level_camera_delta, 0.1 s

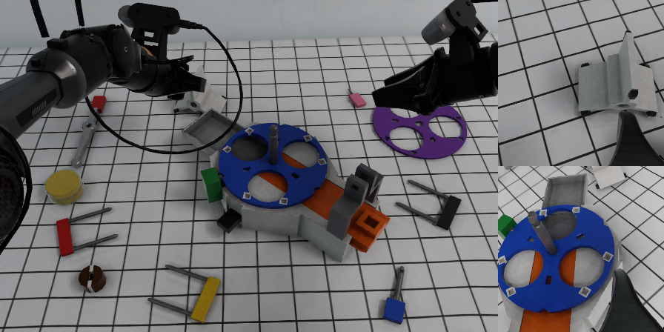R 173 395 449, -75 56 37, 56 22 80, 36. L -126 464 560, 23 71 67, 95 -2 -31, 28. Camera 581, -2 77 63, 100 2 0

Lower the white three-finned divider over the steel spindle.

R500483497504498502499 L503506510501500501499
